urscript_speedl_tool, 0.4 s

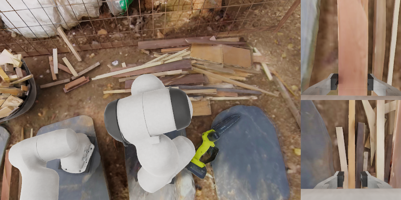R 49 1013 238, 13 99 11, -4 -10 99, 31. L -805 1057 -372, 0 100 -4, 99 0 11, 49. Camera 1098, 0 97 23, 100 0 0

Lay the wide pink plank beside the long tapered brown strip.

speedl(in_tool([0.000, 0.000, 0.000, 0.00, 0.00, 0.00]), a=5) # right
rq_move(151) # right
speedl(in_tool([-0.001, 0.000, 0.026, -0.01, 0.00, -0.01]), a=5) # left
rq_move(236) # left
